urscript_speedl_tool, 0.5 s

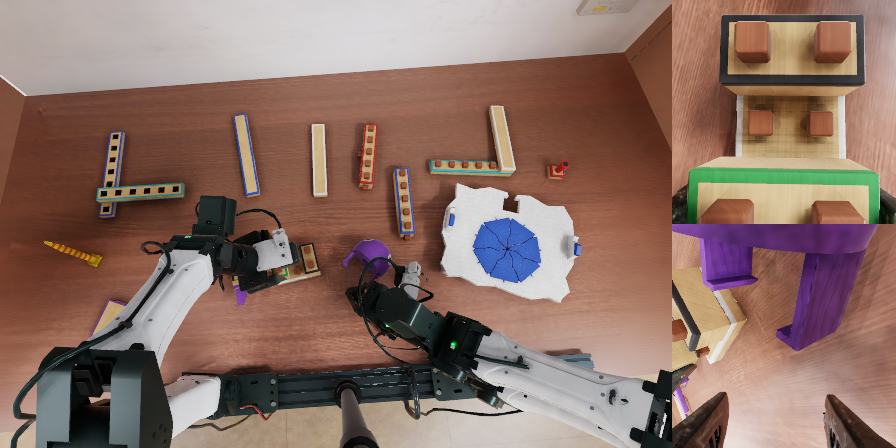R 44 730 93, -58 71 39, 58 70 -41, 46. L -122 737 166, 49 86 13, 24 1 -97, 63. Camera 786, 0 95 32, 100 0 0

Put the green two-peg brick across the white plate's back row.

speedl(in_tool([0.000, 0.000, 0.000, 0.00, 0.00, 0.00]), a=5) # right
rq_move(132) # right
speedl(in_tool([-0.002, 0.001, 0.005, -0.01, 0.00, 0.00]), a=5) # left
rq_move(197) # left
